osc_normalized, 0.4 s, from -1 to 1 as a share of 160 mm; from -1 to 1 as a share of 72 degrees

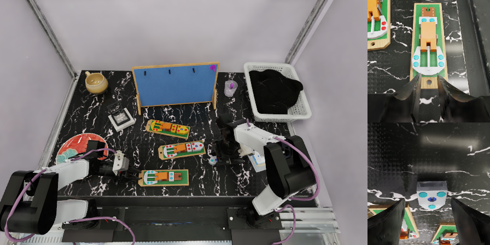R 242 -183 24, 1 0 -100, -99 -14 -1, 65. L 158 144 50, 1 -95 -32, -100 -2 1, 22. Camera -124 -21 889, 54 -2 -84, 0 -100 2

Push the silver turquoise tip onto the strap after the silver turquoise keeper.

[-0.006, -0.005, -0.019, -0.003, 0.010, 0.000, -0.55, 0.000, 0.000, 0.000, 0.000, 0.000, 0.000, 0.48]
